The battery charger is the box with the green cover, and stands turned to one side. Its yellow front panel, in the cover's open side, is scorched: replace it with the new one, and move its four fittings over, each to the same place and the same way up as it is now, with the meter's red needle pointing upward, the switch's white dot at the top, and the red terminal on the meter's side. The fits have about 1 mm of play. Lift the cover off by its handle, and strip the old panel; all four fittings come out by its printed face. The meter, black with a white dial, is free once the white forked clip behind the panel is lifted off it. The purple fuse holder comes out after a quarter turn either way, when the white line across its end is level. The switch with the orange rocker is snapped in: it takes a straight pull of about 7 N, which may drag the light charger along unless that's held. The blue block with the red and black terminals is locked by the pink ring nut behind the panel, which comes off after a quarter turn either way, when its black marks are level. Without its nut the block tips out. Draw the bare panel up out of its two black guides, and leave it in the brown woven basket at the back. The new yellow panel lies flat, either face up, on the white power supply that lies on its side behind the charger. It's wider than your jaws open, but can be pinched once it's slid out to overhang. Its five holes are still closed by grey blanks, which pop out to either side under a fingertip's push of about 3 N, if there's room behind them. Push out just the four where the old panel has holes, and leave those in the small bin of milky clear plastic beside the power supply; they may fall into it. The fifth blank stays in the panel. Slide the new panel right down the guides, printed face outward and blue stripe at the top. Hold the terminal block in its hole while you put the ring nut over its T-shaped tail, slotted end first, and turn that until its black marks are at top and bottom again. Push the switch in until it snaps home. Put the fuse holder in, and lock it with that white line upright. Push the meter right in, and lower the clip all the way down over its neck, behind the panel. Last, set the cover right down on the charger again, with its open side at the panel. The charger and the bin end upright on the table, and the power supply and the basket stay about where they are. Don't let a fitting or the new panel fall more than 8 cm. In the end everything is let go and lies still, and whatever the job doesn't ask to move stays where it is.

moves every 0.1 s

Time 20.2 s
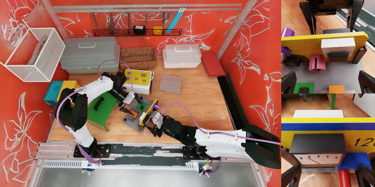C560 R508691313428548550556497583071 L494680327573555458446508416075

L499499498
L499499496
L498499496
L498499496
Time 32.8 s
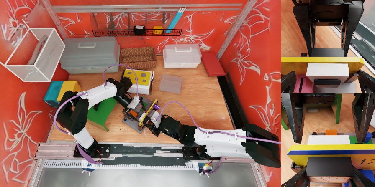C560 R504686313424542549555501584045 L500681318573550453447498415075

R502502500 L502501501
R501502499 L502502501
R501502499 L502503501
R501502499 L502503500
R502502500 L502503500
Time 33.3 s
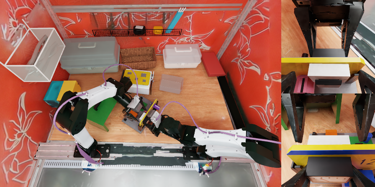C560 R504686313424542549555501584045 L500681318573550454447500415075

R501502499 L501503500
R501502499 L500503499
R501502499 L500503498
R502502500 L500503498
R502502500 L500503498
R501502499 L500503498
R501502499 L500503498
R501502499 L499507495501502503500
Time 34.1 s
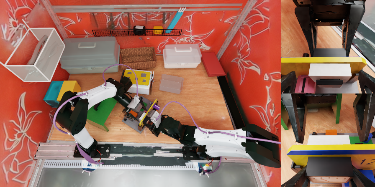C560 R504686313424542549555501584045 L500681319573550454446500416075

R502502499 L497510492502503505500
R501502499 L497510493502503504500
R501502499 L497508496502502504500
R502502500 L499502502502501501500
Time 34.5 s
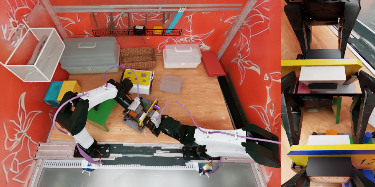C560 R504686313424542549555501584045 L500683316571551452445499417075

R502502500 L501497504501500499500
R502502500 L501497504
R501502499 L501497504
R501502499 L501497504
R501502498 L501497504
R501502498 L501497504
R501502499 L502497503
R502502499 L501498502
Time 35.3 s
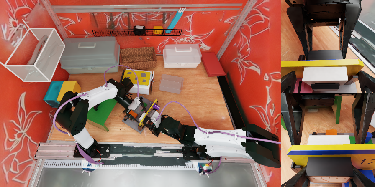C560 R504686313424542549555501584045 L500682317572551453445501417075

R501502499
R501502499
R501502499
R501502499
R501502499
R501502499
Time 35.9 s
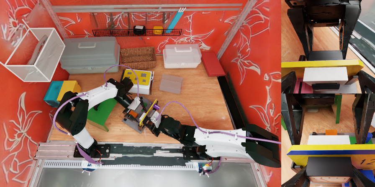C560 R504686313424542549555501584045 L500682317572551453444501417075

R502502500
R501502499
R501502499
R501502498 L501501500500500500460
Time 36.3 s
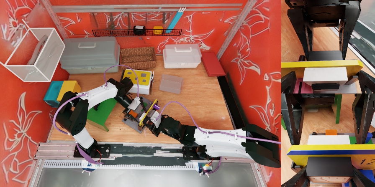C560 R504686313424542549555501584045 L500682317572551452444501417068

R501502499 L501501500500500500460
R501502499 L501501500500500500460
R502502500 L499502500499500500460
R502502499 L499502500499500500460
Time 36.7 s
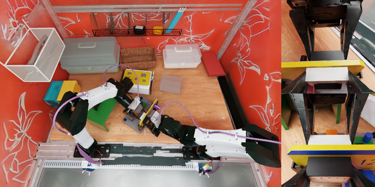C560 R504686313424542549554501584045 L501681317572551453444501417045

R502502500 L499502499499500500460
R501502499 L501492500499499500490
R501502499 L503482501498498499490
R501502499 L502476501498497499490
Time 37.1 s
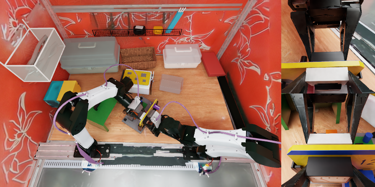C560 R504686313424542549554501584045 L501680317572551452444501417045

R502502499 L502473501499497499490
R501502499 L500470501500497498490
R501502499 L500467502502498497490
R501502499 L491463510502495497490
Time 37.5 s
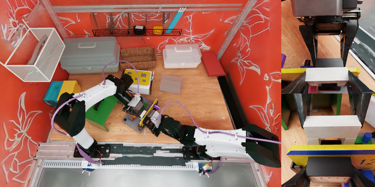C560 R504686313424542549555501584045 L501674318572551453445501416045

R501502499 L482461516501492498490
R501502498 L464473535499476499490
R501502498 L451486549498464499490
R501502498 L441496561498454500490
